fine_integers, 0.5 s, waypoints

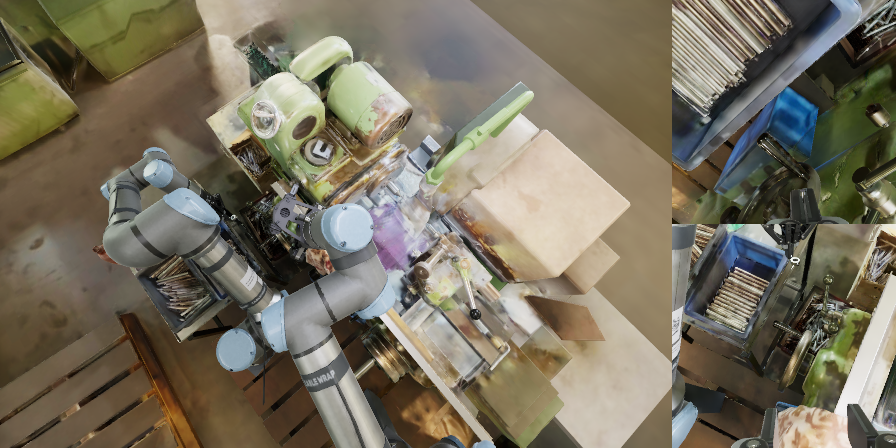R 356 332 603, -8 40 -91, 96 27 3, 42. L 267 679 232, 8 -41 -91, 82 54 -18, 3. Camera 276 148 1338, 20 17 -97, 62 -78 0
35578,33168,60293,-16782,-22354,-4008,4249,26741,67898,23190,13006,25167,-4918,337

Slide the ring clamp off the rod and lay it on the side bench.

35576,33185,60292,-16784,-22363,-4007,4200,19187,84285,10183,10147,30038,-1630,44
